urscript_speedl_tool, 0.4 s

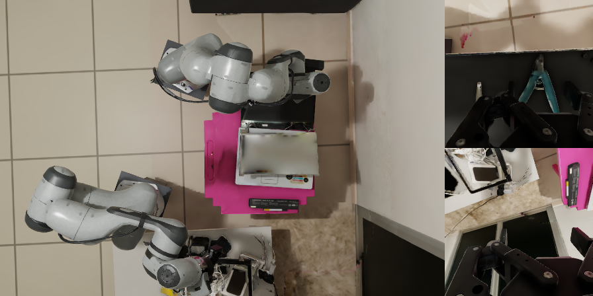R 20 1619 -429, 45 88 -14, 33 -2 94, 87. L 364 1972 257, -7 99 10, 99 8 -9, 70. Camera 2012, 2 100 -1, 100 -2 0

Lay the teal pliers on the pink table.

speedl(in_tool([0.000, 0.000, 0.000, 0.00, 0.00, 0.00]), a=5) # right
rq_move(1) # right
speedl(in_tool([0.000, 0.000, 0.007, 0.00, 0.00, 0.00]), a=5) # left
rq_move(51) # left
